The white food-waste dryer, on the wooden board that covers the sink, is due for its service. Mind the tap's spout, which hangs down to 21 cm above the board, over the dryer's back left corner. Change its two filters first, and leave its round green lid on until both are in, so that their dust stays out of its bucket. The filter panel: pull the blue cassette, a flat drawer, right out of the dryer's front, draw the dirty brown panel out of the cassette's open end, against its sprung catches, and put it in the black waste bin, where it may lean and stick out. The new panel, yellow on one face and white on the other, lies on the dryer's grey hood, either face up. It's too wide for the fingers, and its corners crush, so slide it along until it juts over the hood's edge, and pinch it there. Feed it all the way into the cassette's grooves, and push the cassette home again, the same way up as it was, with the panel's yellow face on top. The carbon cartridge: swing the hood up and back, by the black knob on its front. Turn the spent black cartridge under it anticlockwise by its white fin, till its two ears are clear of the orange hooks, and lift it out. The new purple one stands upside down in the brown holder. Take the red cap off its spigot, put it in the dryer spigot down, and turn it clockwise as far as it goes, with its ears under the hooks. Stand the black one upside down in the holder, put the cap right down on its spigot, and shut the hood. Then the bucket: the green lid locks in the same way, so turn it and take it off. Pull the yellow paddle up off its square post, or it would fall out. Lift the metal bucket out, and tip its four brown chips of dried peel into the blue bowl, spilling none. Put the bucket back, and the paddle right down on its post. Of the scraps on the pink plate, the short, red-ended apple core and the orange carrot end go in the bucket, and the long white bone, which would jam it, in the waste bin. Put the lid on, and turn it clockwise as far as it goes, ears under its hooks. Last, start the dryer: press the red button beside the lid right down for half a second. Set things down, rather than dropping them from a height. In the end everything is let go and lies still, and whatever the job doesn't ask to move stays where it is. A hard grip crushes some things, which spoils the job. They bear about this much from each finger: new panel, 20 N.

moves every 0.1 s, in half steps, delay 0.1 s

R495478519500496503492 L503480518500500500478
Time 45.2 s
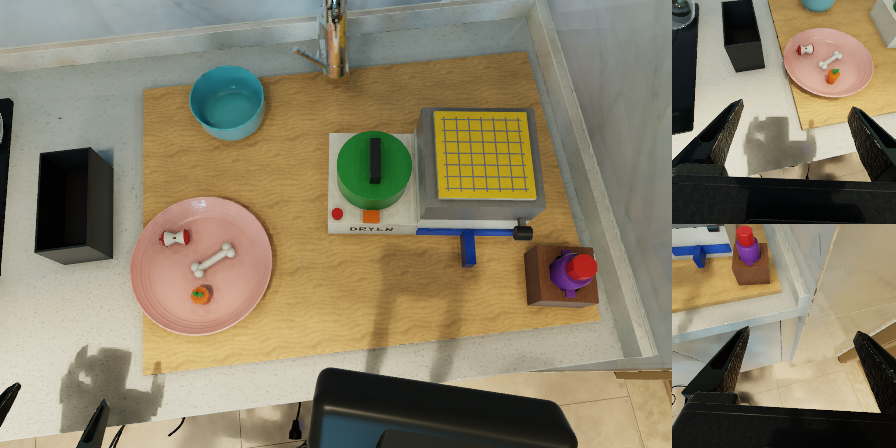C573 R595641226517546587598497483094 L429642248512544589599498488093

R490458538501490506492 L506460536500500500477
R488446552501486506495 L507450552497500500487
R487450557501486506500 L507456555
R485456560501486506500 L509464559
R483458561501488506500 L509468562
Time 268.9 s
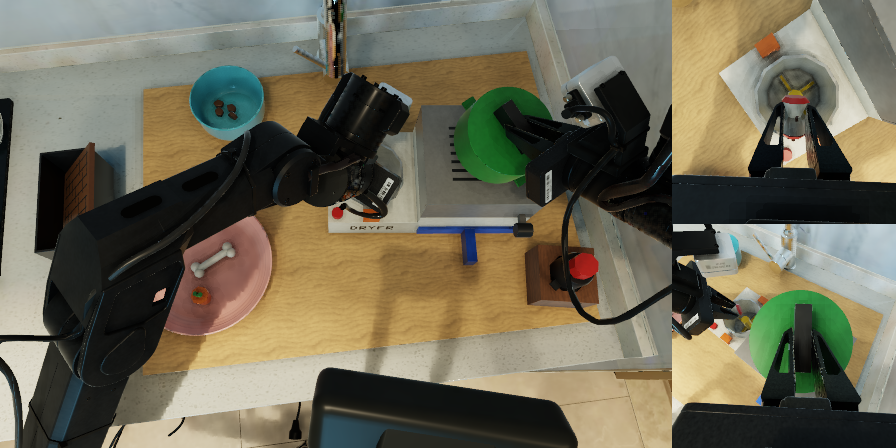C573 R551621317453552571583499556014 L514655319529586542582500443015

L499518502
L499518502
L497516503
L497516503
L497518500
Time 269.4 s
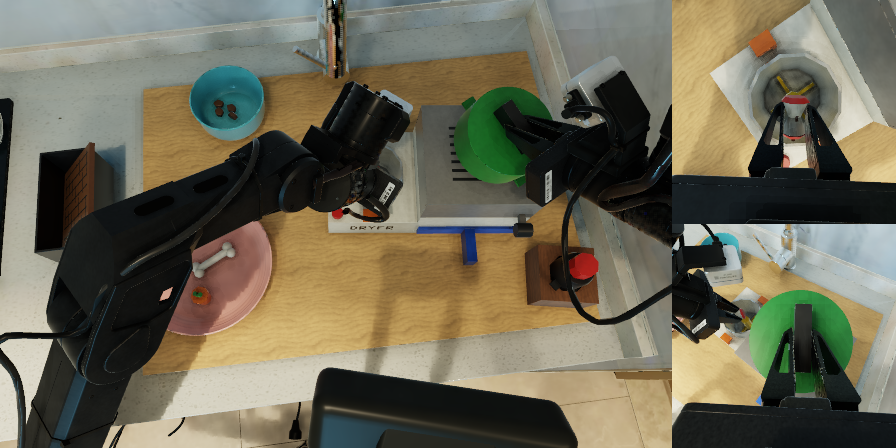C573 R551621317453552571583499556014 L514658319529586542583500444015

L497512500
L496506502
L497500503
L497500503
hold
hold
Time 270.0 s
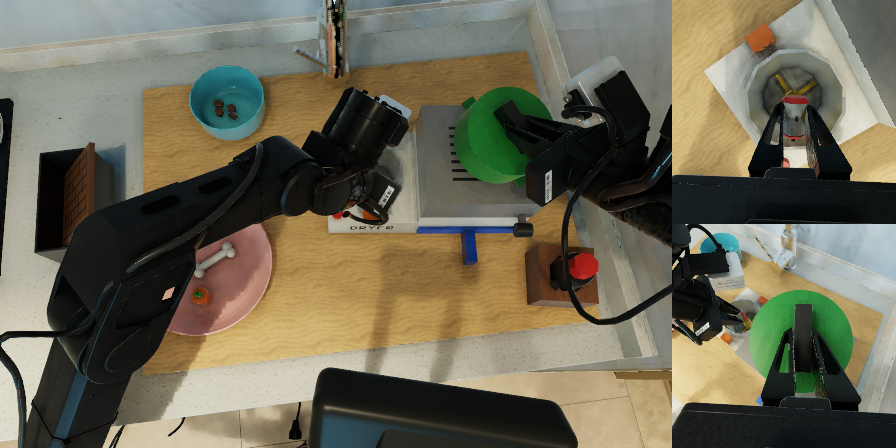C573 R551621317453552571583499556014 L514660319529586542583500444015

hold
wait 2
L500500500500500500517
L500500500500500500517
L500500500500500500513
hold
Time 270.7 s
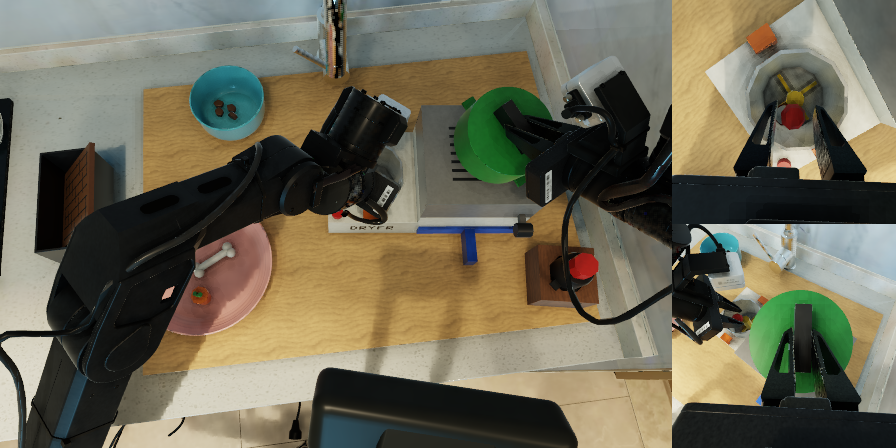C573 R551621317453552571583499556014 L514660319529586542583500444030

hold
hold
hold
hold
hold
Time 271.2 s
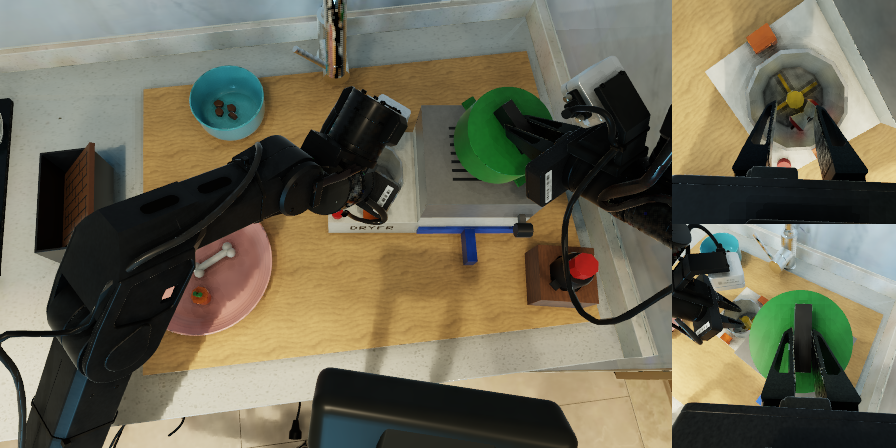C573 R551621317453552571583499556014 L514660319529586542583500444030

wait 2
L500472500
L498444499
L479448488
L463460475507500495500
L444484462
L436492458503504497500
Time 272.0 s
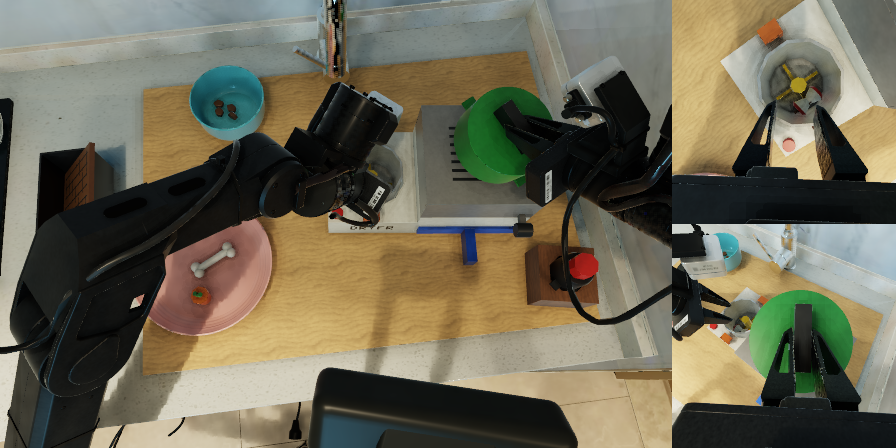C573 R551621317453552571583499556014 L509654315529586542582501443030

L434494461
L434494461504502498500
L436496461504504498500
L436498461503504497500
L436498461
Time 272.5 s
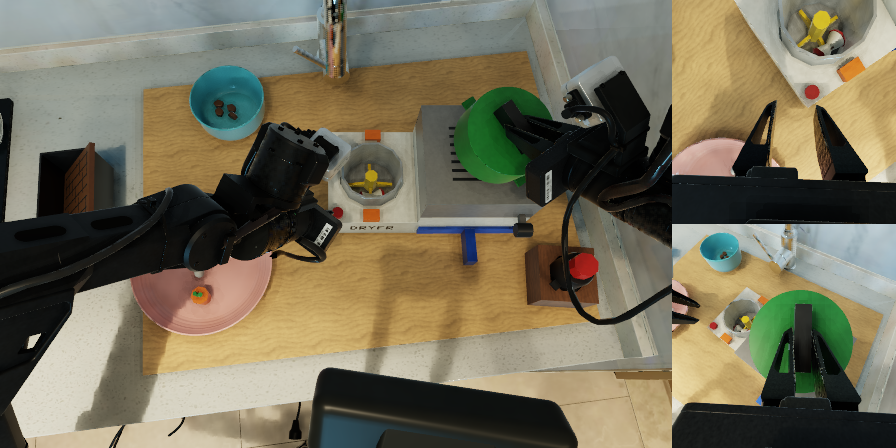C573 R551621317453552571583499556014 L495656305532585542579500439030

L436498461504502498500
L436498461504504498500
L435500460503504497500
L436500461
L436500461504502498500
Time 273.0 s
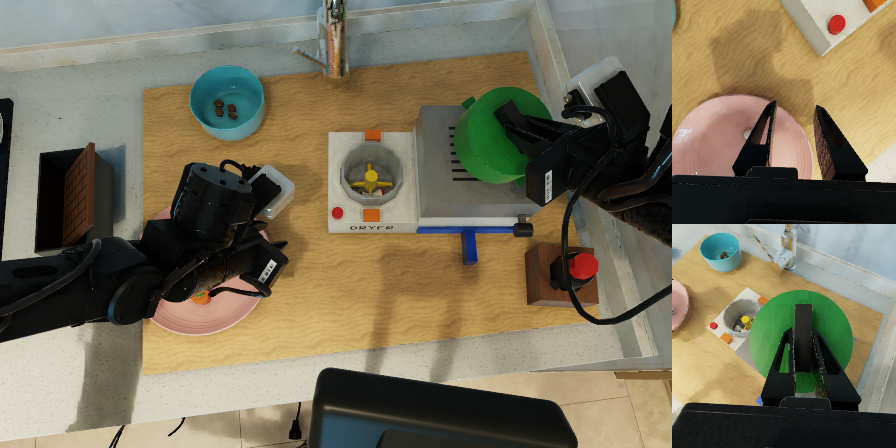C573 R551621317453552571583499556014 L480657296535584542577500436030

L439500461
L439500461504502498500
L439502461504504498500
L438502462
L459500477501500498500
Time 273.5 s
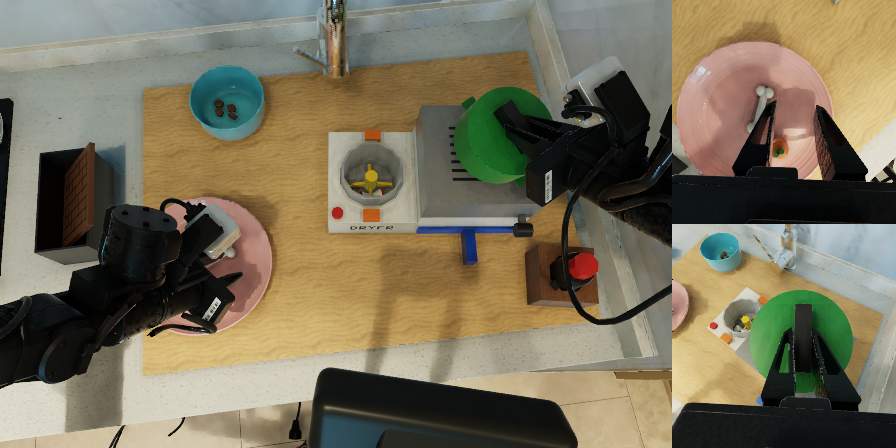C573 R551621317453552571583499556014 L466659286538583542574500433030

L467498481
L467500481504502498500
L465502479
L474500484
L484506492
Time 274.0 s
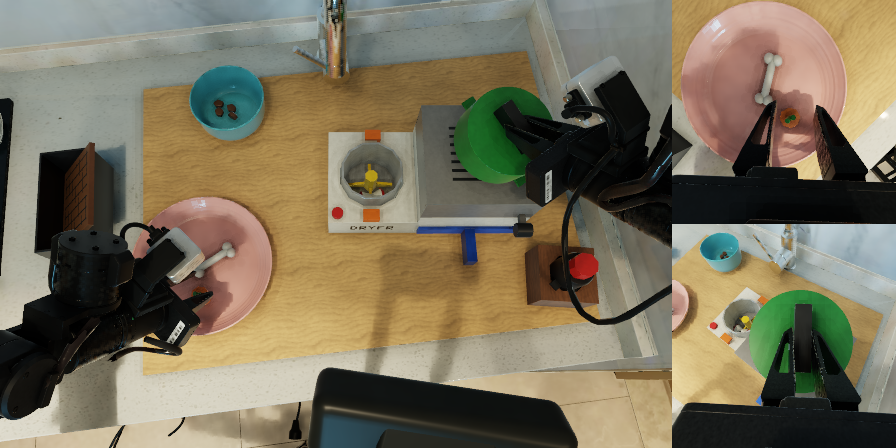C573 R551621317453552571583499556014 L458660280539582542573500432030

L489510494
L491516495
L492516494
L492516494
L492516494498502499500
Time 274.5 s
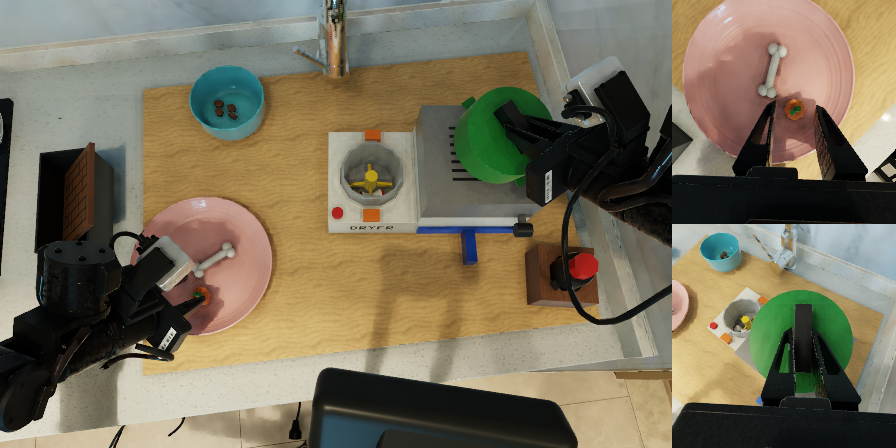C573 R551621317453552571583499556014 L456662279539581544573501432030

L495514496
L494510498
L498506499
hold
hold
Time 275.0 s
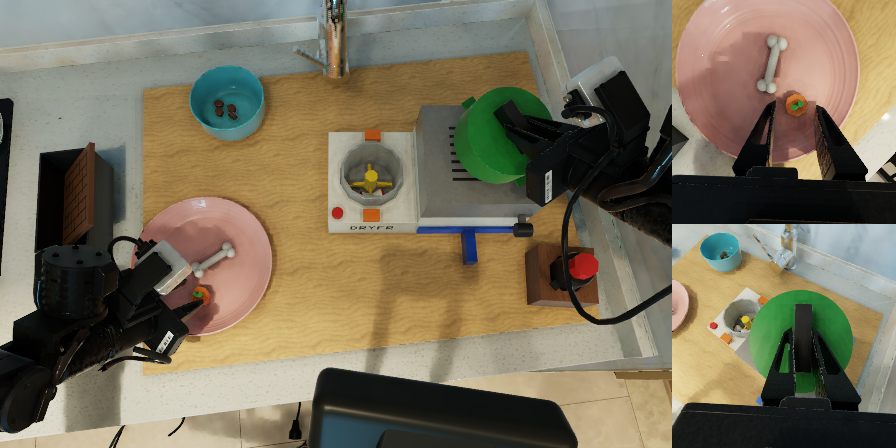C573 R551621317453552571583499556014 L455664279540581543573500432030

hold
hold
L501506498500500500513
L504512498502500501513
L505516497499500502507
L507518495
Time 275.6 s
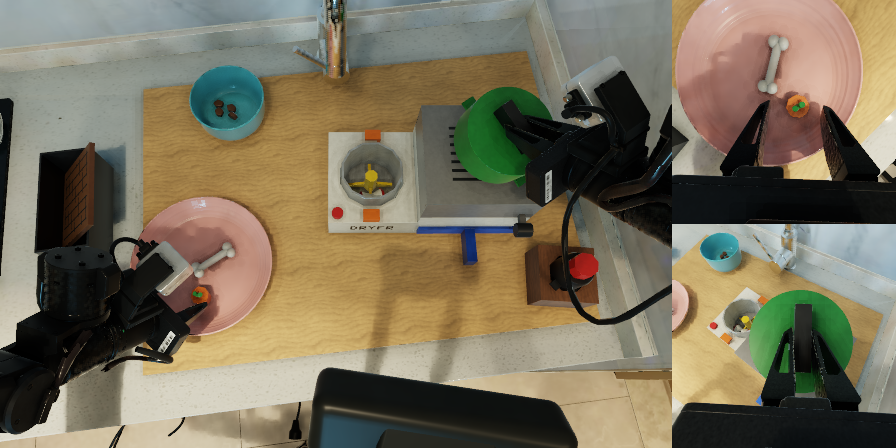C573 R551621317453552571583499556014 L455665279540580544573501432043

L506516499
L504516501
L503518503
L504518501
L503518500
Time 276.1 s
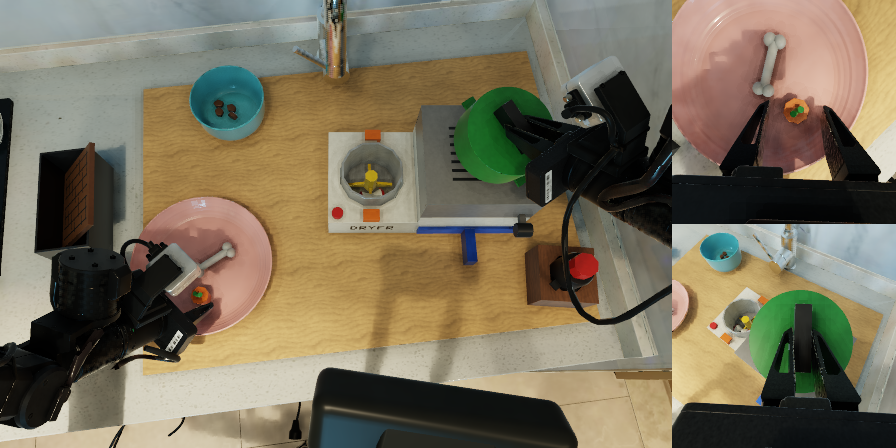C573 R551621317453552571583499556014 L456668280540581544573501431043

L503518500
L504518501
L504518501
L503512500
L501506498
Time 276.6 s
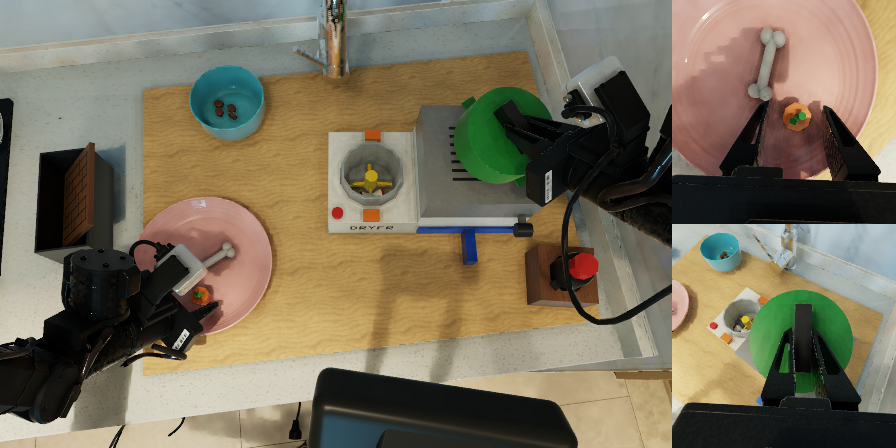C573 R551621317453552571583499556014 L456672280540581544573501431043

hold
hold
hold
L502498501500498500460
L503496500500498500460
L503494500500500500472
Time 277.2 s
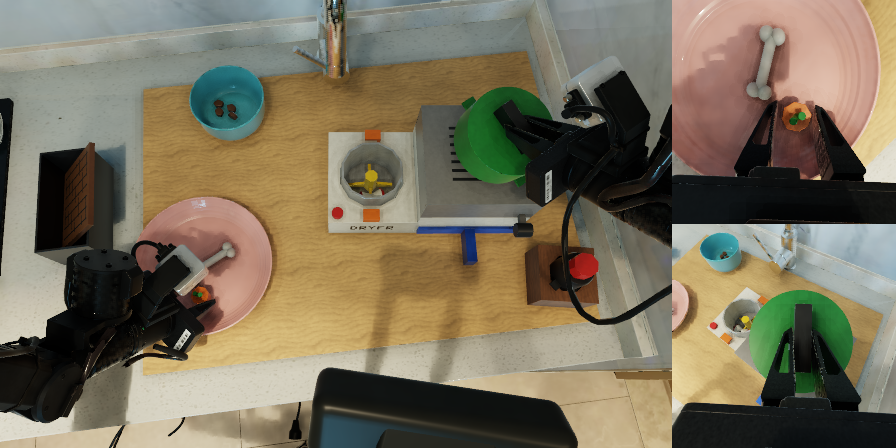C573 R551621317453552571583499556014 L457672280539581543573501432026

L502496501500500500479
L500500500500500500479
L500500500500500500479
L503472503
L506442505
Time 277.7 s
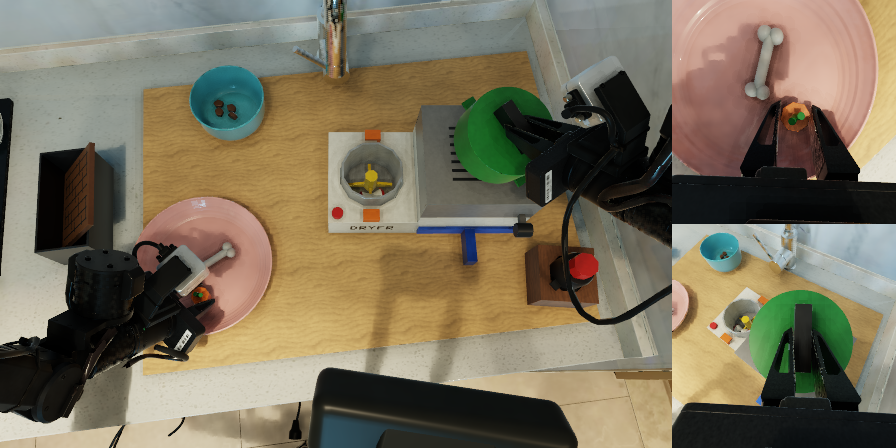C573 R551621317453552571583499556014 L457672279539583541573500432023

L527434527505498497490
L546440545512496495490
L558458550509496495490
L560470544505496497490
L561476545
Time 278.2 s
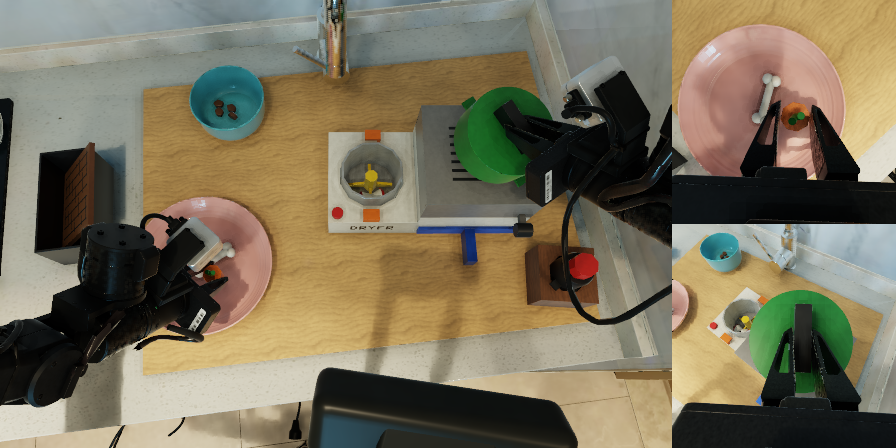C573 R551621317453552571583499556014 L465660286539580547576502435023

L563478544503500497490
L561480545504498495490
L560484544505498497490
L561486542
L563486544503500500490
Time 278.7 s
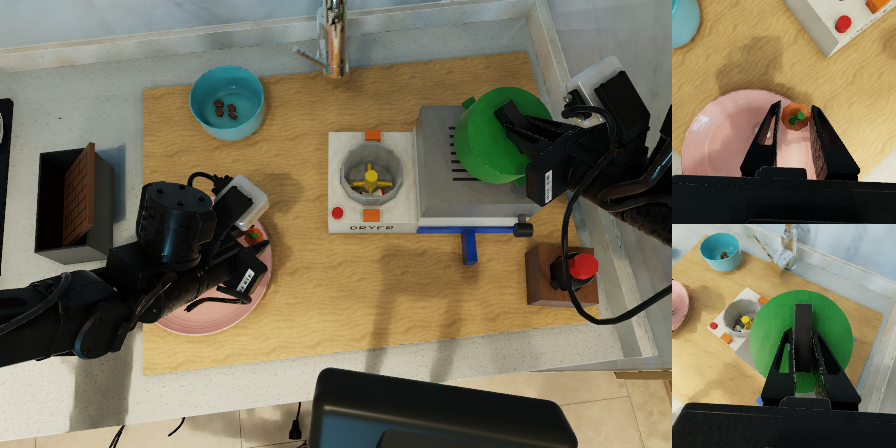C573 R551621317453552571583499556014 L479655297539577550577502436023

L564484545504498498490
L563484544
L563488544503498497490
L563488544
L564490542503496497490
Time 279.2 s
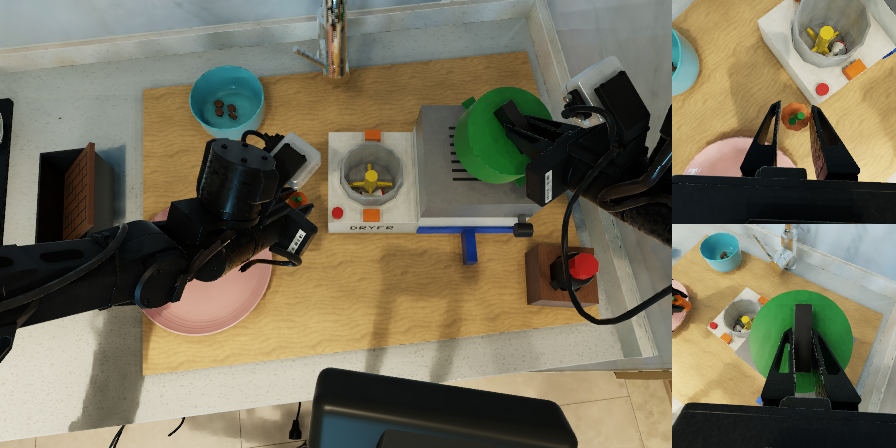C573 R551621317453552571583499556014 L494649309540575554579503438023

L564492545501496496490
L564498545501496496490
L563504546501494498490
L564514542501494498490
L562520541
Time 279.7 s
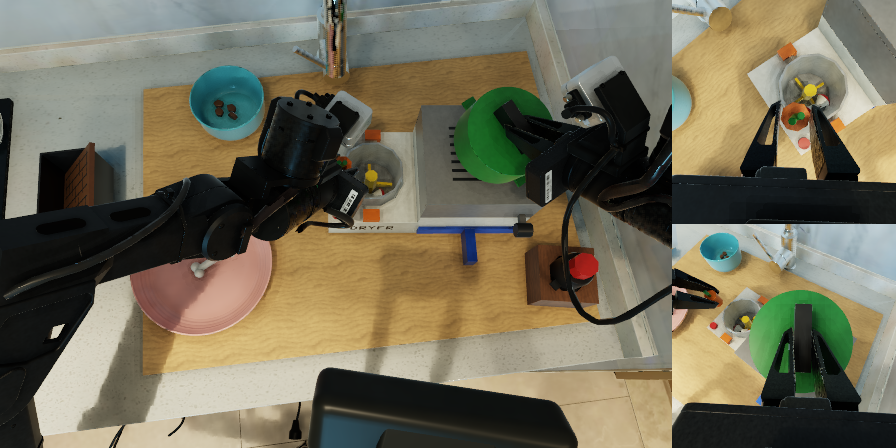C573 R551621317453552571583499556014 L508647320539572557582502442023

L541520526498498499490
L532528521
L527532517498498499490
L528528520
L517524511
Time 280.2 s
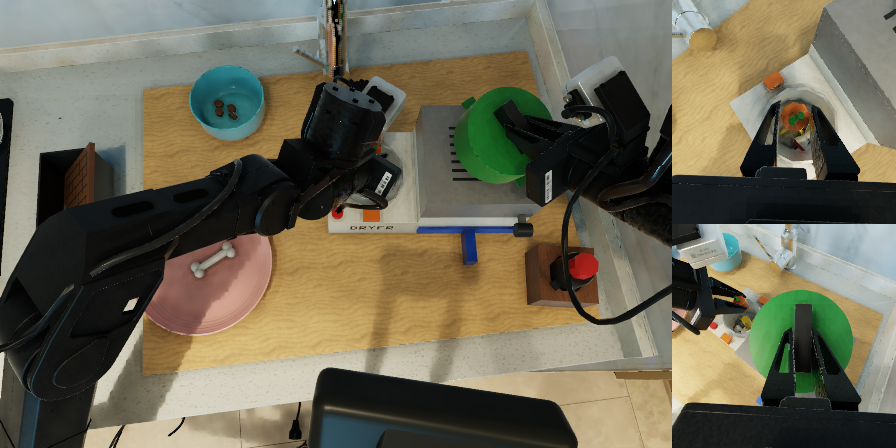C573 R551621317453552571583499556014 L516651325539572557582500443023

L508522506
L502522501
L500520503
L499522502
L499522502
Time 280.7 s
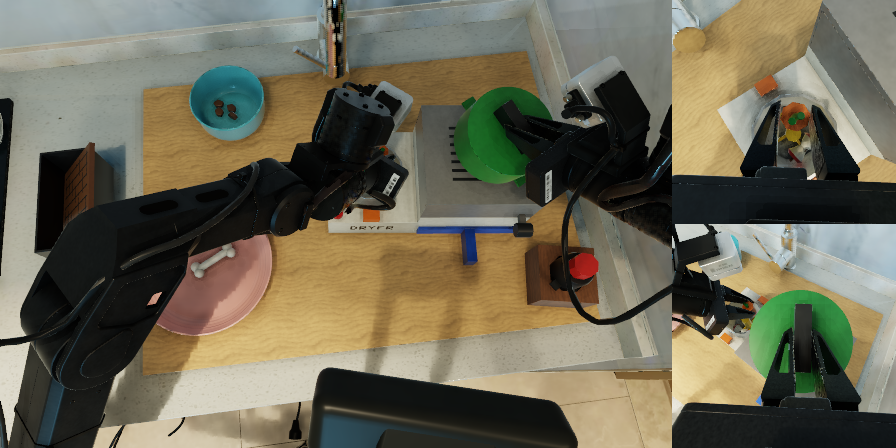C573 R551621317453552571583499556014 L518655326540571558583500444023

L499520502
L499520502
L497516500
L497510500
L499504502
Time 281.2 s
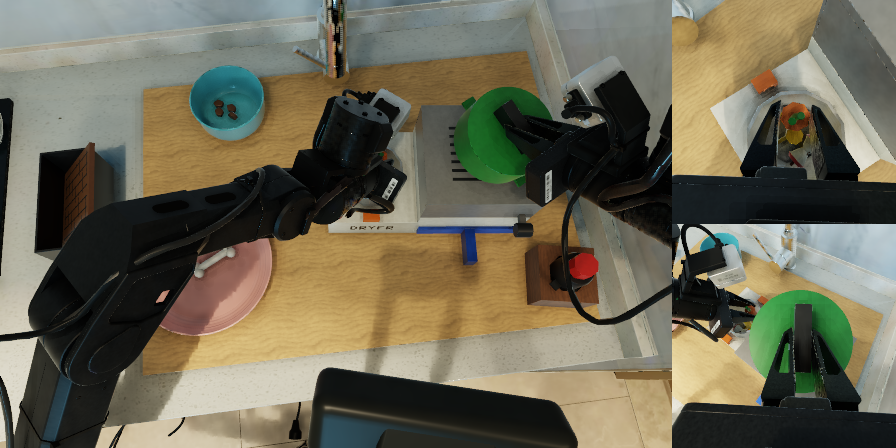C573 R551621317453552571583499556014 L518659326539572557583500444023

hold
hold
L499504502
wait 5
L500500500500498500514
L500498500500498500511
L500500500500500500508
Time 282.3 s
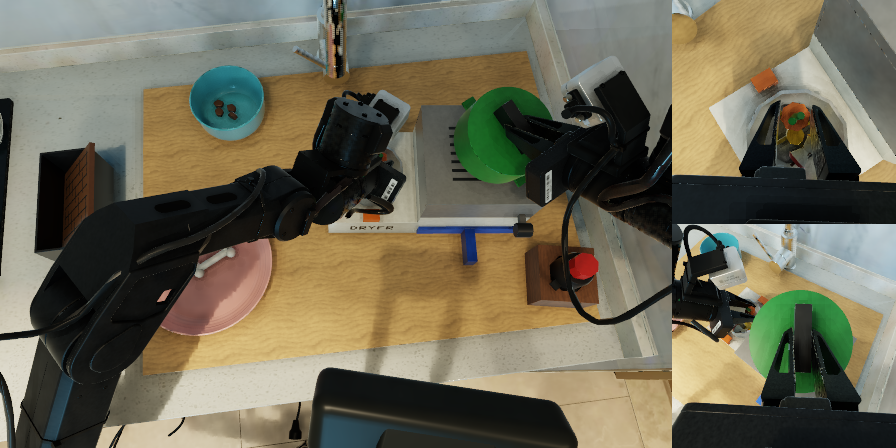C573 R551621317453552571583499556014 L518660326539572557583500444028

hold
hold
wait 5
L498470499
L497442497502502501500
L486444491503516505500
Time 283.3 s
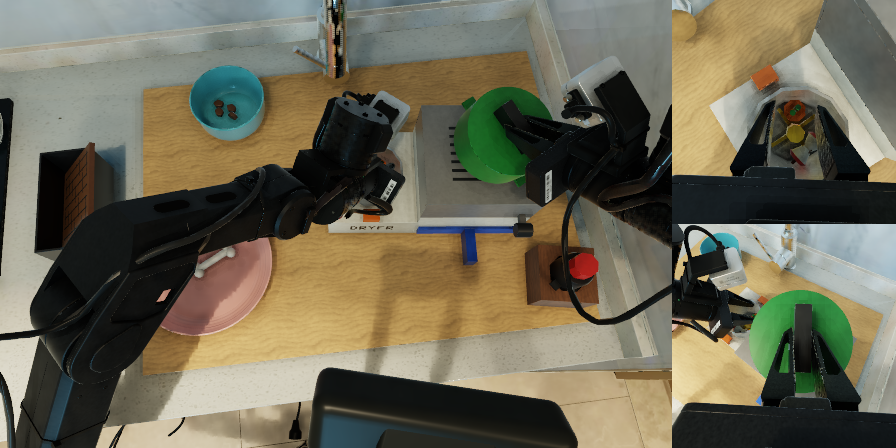C573 R551621317453552571583499556014 L517659325538574556583501444033

L476446485505530507500
L465468479501534511500
L458486479500534513500
L458492479500534513500
L455494476500534513500
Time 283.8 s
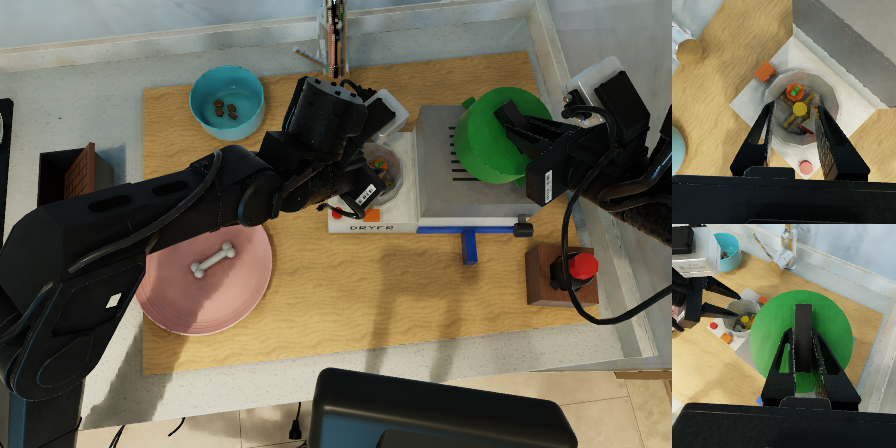C573 R551621317453552571583499556014 L512652321546576546563508423033

R483498499503502500490 L455492476500536513500
R467496499506506499490 L453492475500536513500
R453498495506506499490 L451494475500534513500
R451500494504506501490 L449496474500534513500
R451506494503506500490 L446500474501534514500
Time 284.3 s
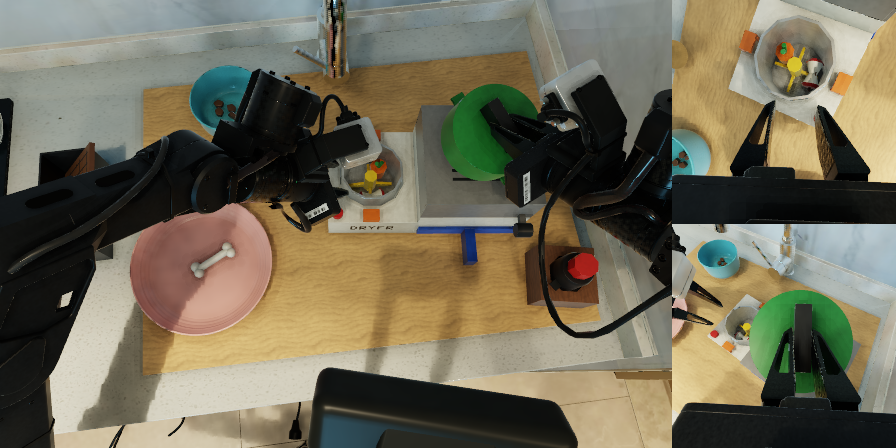C573 R546620317456549575585496552014 L502652314550582529533514406033

R452510492504506498490 L445500473501534514500
R451510491503506497490 L444504470499534514500
R451510491503506497490 L446504471499534514500
R451504494503504497490 L448508475499534514500
R453500495503504497490 L449510477499532514500
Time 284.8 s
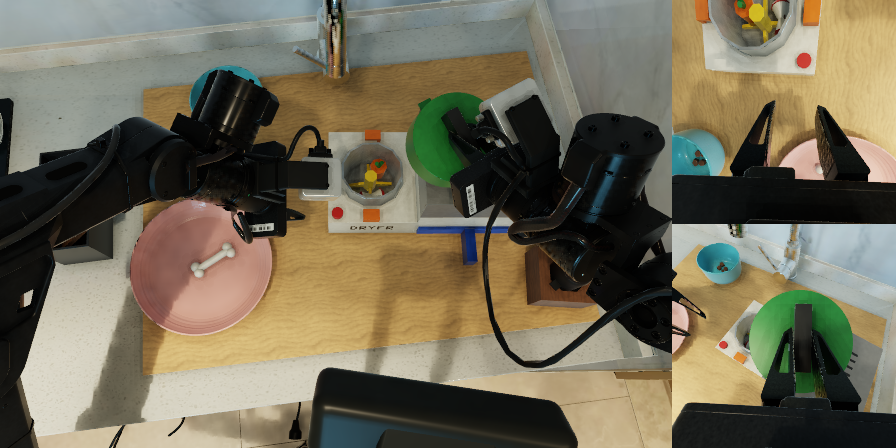C573 R534623315464549579588491546014 L488654306545588512495516401033

R451496496503504497490 L452510476499532514500
R450494498503502497490 L455510476499534514500
R452500502504502498490 L455510479500534516500
R455508502 L458512481501534514500
R459522500501502498490 L458516481499534514500
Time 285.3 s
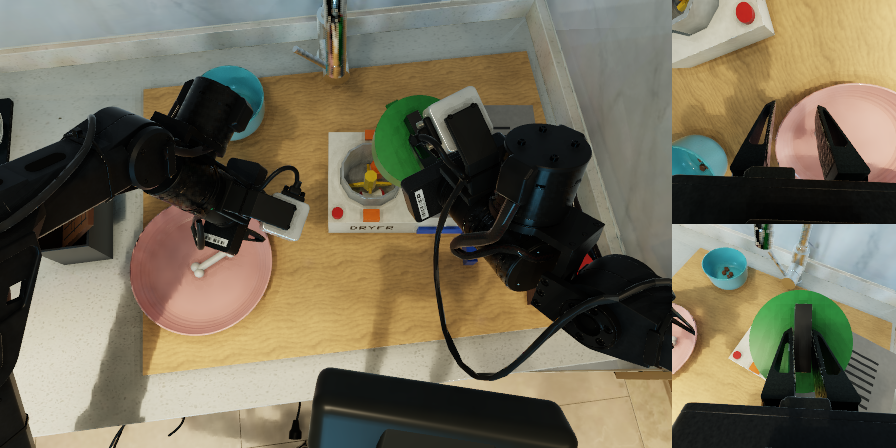C573 R524623315468548582590488543014 L477657300535594499462514409033

R464530499 L457518480499534514500
R470534499502502501490 L456520482499534514500
R474536500502504501490 L455522479497534516500
R478538498 L458524479497532516500
R483536496 L464522481498528512500
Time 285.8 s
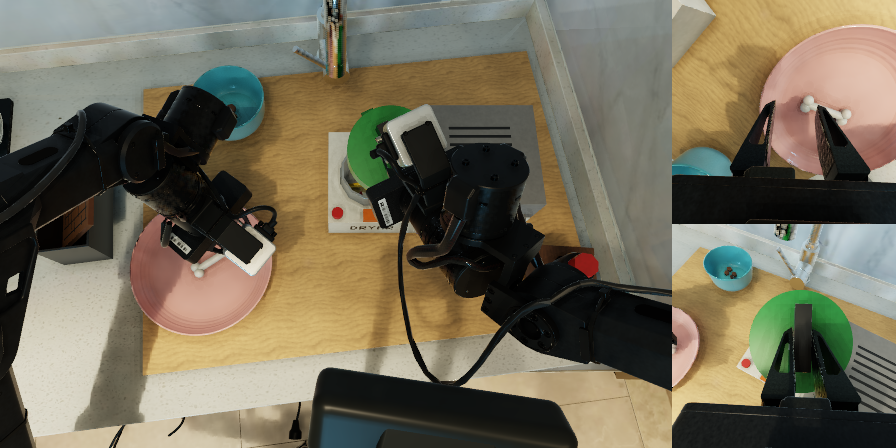C573 R518630315469547583590487541014 L468661296523597492436509424033

R487528497499502502490 L469518485498522509500
R493514499 L482510490498510506500
R494512501 L485506493499508504500
R496510502 L484508492499512504500
R497514500 L484508492499510504500
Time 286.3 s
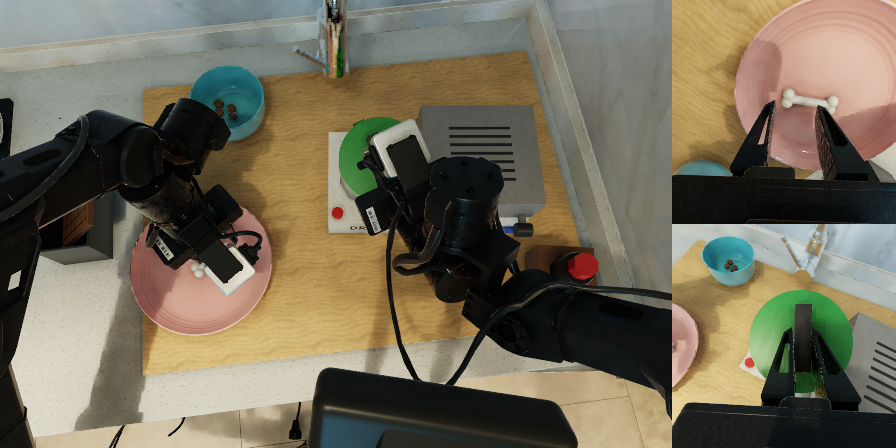C573 R516635315470547583591488540014 L462664294516598488424504435033

R497518500 L485508493499510504500
R497516500 L485508493501510506500
R499514502 L485506493501510506500
R500512503 L487504494500508503500
R502508501 L493502496
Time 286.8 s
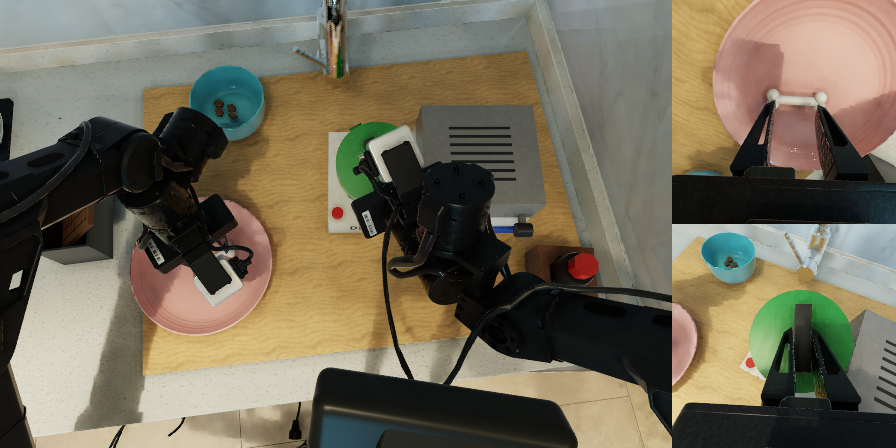C573 R515638315470547583591488540014 L459666292511598486419501442033

R500506500 L496502499
hold
hold
hold
L496500502499502502540
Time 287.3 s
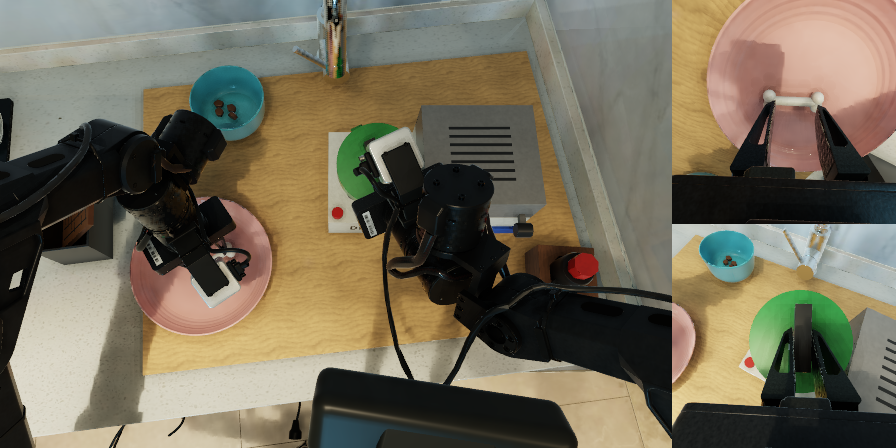C573 R515638315470547583591488540014 L459667292510598486418500442033

L495502506499504502540
L496508505499502502539
L500512503500500500520
L500516500500500500508
L500516497
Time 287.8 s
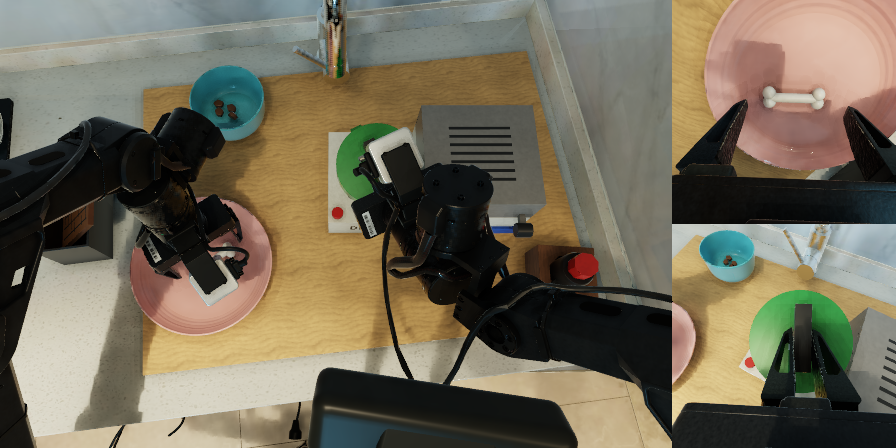C573 R515638315470547583591488540014 L458668293510599487417501444085

L500516497
L500514497
L500514497
L500516497
L500516497
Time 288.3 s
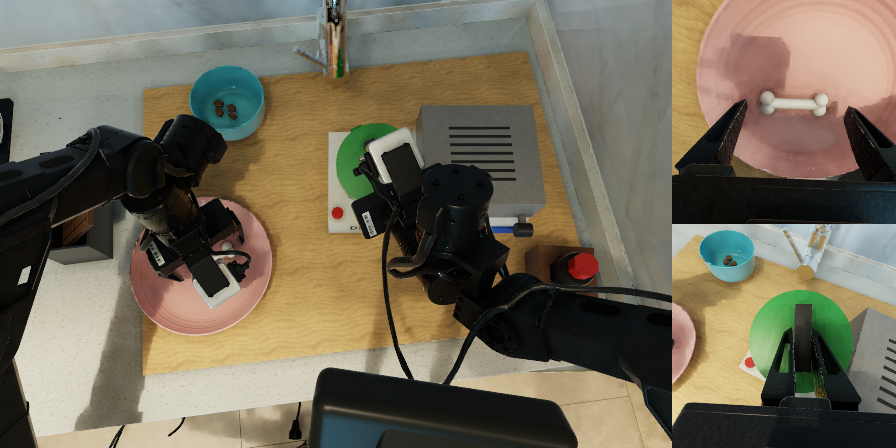C573 R515638315470547583591488540014 L458671293510599487418501443086

L501516498
L500510497
L500506497
L501502498
hold
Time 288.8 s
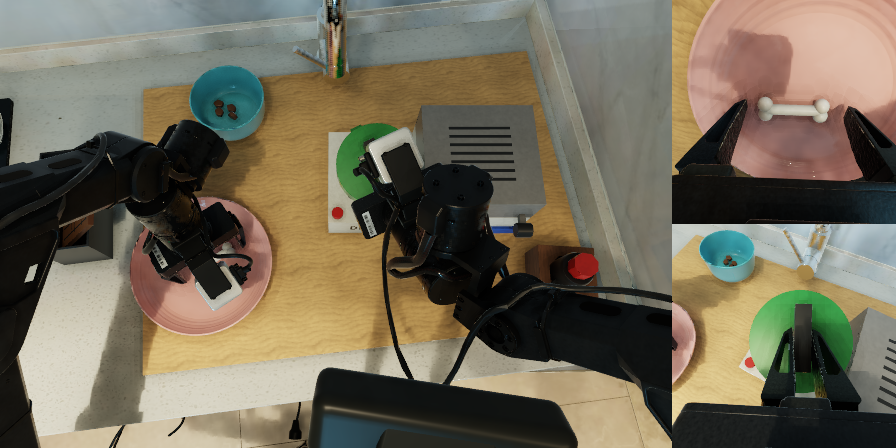C573 R515638315470547583591488540014 L458673292510599487418500443086

hold
R502504501
R502510501
R503516500497502500490
R501518498
R501516498
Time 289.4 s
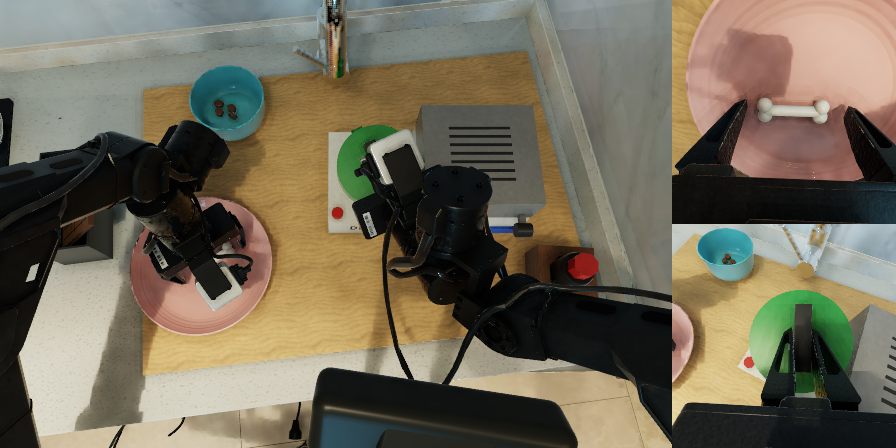C573 R515640315470548583591489539014 L458673292510599486418500443086

R503516500
R502516501499500502490
R502514504
R502512507497500500490
R501508511
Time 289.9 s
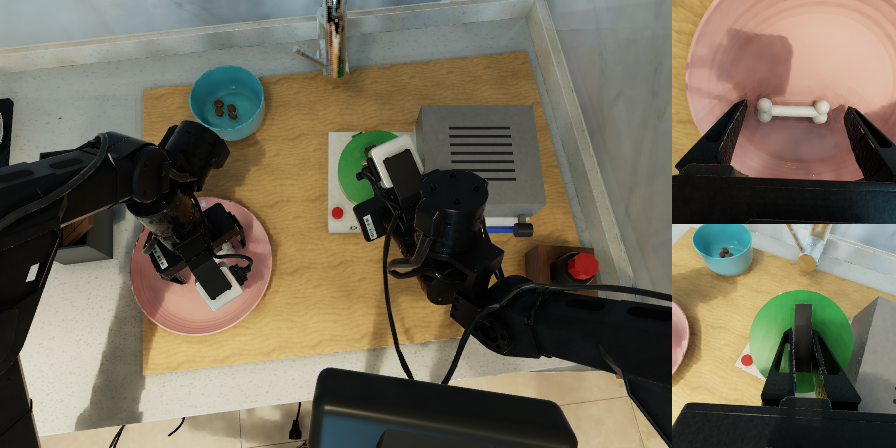C573 R516644316470548582591490539014 L458673292510599486418500443086

R501506514496500499490
R500504516
R501508514493500499490
R502514510487500500490
R502512510484500500490
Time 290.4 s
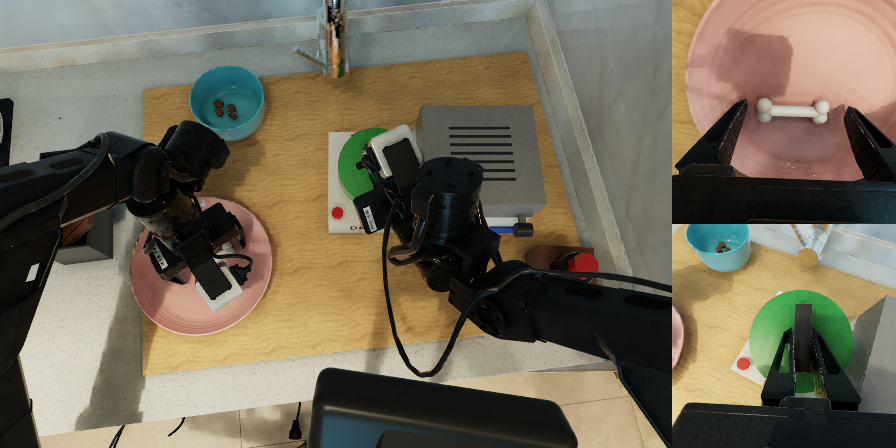C573 R516647318470553579591492540014 L458673292510599486418500443086

R501510511483500499490
R500510510480500499490
R500510510479500501490
R500510510482500500490
R497510510483500499490
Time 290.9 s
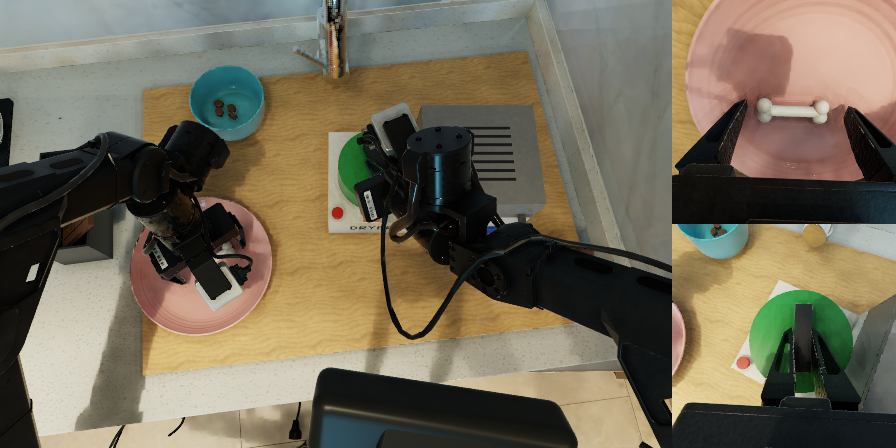C573 R516650320469565570591500541014 L458673292510599486418500443086

R496512507490500500490
R497512503
R500512500
R500508500
R501508498
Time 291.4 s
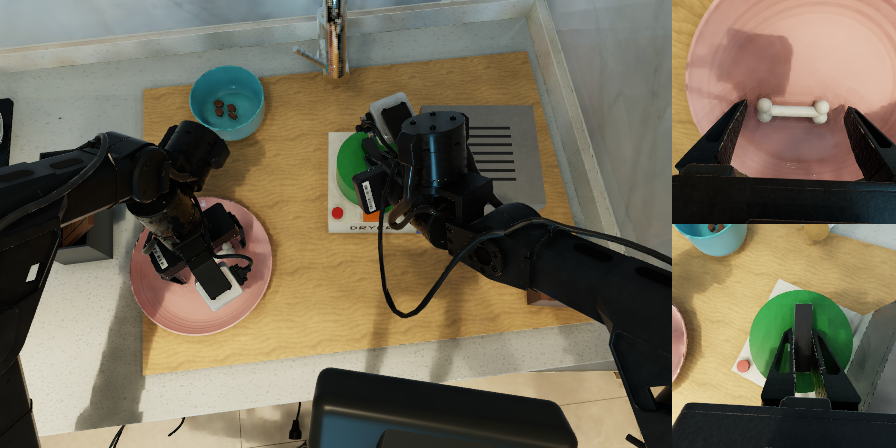C573 R515650321469568567591502540014 L458673292510599486418500443086

R500510497
R500510497
R501508498
R501508498
R501508498
R501508498
R501508498
R501506498
R501506498
R501506498
R500506500
R500506500
R500504500
hold
R500504500498512499490 L500506500500500500460
R500504500498526499490 L502512501500500500460
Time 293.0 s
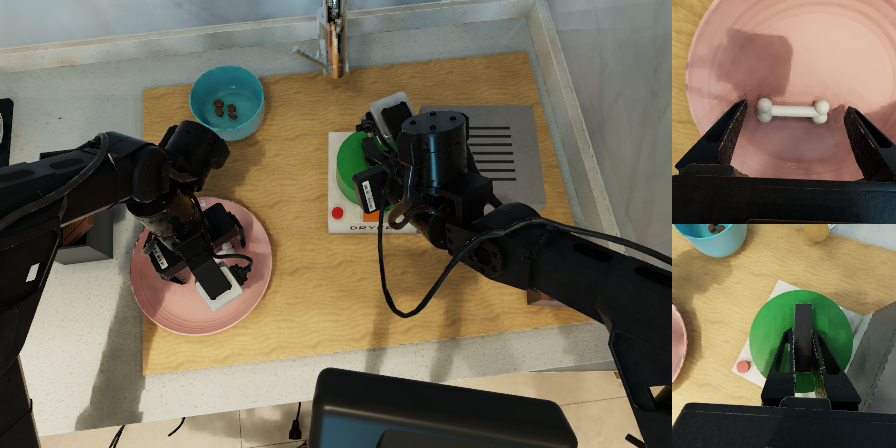C573 R515650322470567567592503538014 L458673292510599486417500444072

R497504497500518497490 L502512501500500500460
R498504496498506499490 L502508501500500500460
R500504497 L502508501500500500460
R500504497 L502508501500500500460
R500504497 L500480503
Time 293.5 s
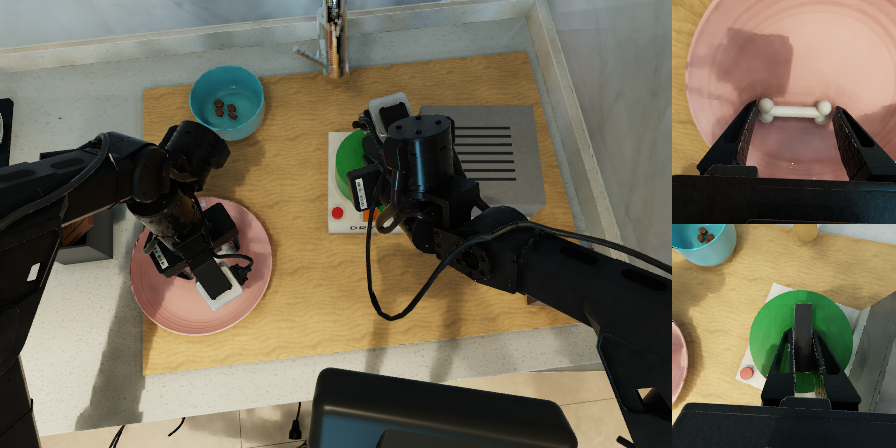C573 R515650322475568570595503531014 L458673292510599486417500444065

R500504497 L497452503498498499490
R500504497 L481438508498486496490
R500504497 L466434516501474493490
R500504497 L451440522503466497490
R500504497 L445444522503464497490
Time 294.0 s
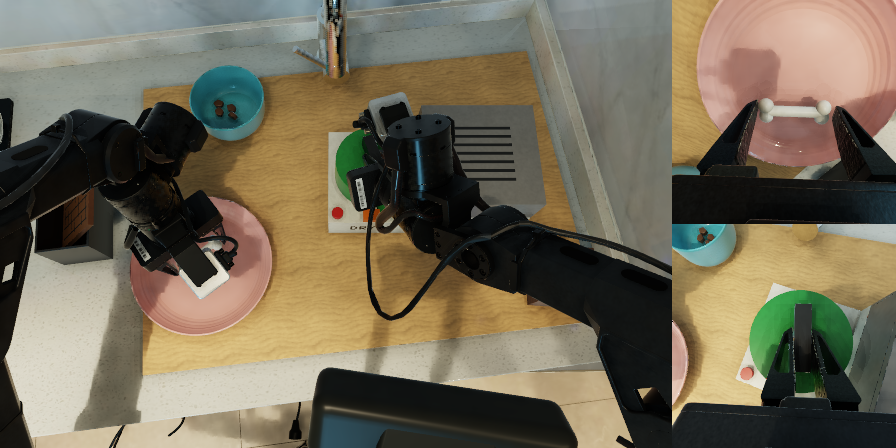C573 R515650322476568569595503531014 L453663294514598485426500433065

R500504497 L444450521507464498490
R500504497 L441452522509464502490
R500504497 L439452520510464503490
R500504497 L439454520510464503490
R500504497 L437460521507464504490
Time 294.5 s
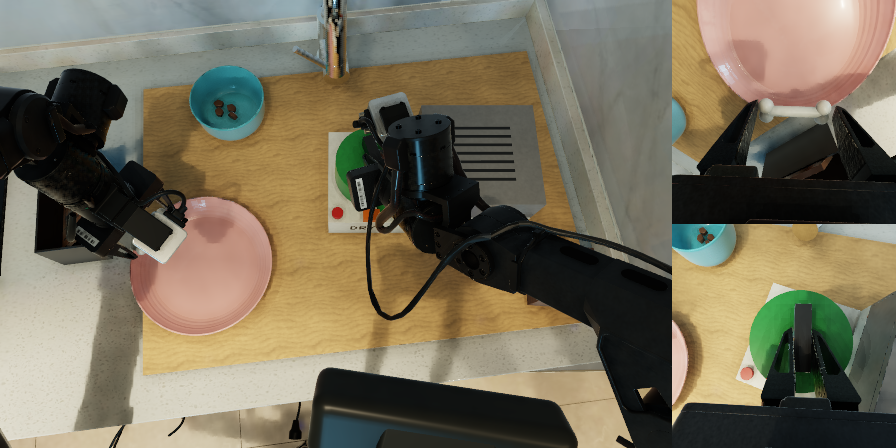C573 R515650322476568569595503531014 L441655298517598493447503415065

R500504497 L437464523506466502490
R500504497 L434472524502464501490
R500504497 L433480525498462499490
R500504497498514499490 L433494525496464499490
R500504497498528499490 L431506524493464499490
